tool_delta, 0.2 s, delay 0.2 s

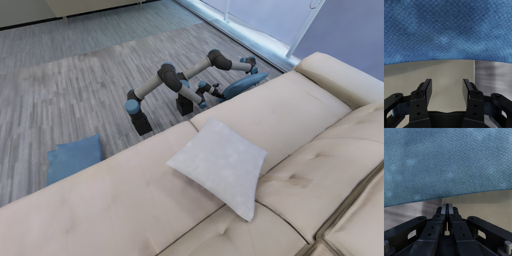R 333 1030 1017, 85 51 -15, 35 -74 -58, 1. L 721 1018 1239, 17 48 -86, -24 87 43, 42. Camera 1243, 0 85 53, 100 0 0

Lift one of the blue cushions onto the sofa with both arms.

R531578443500504499499 L532424455500498498499
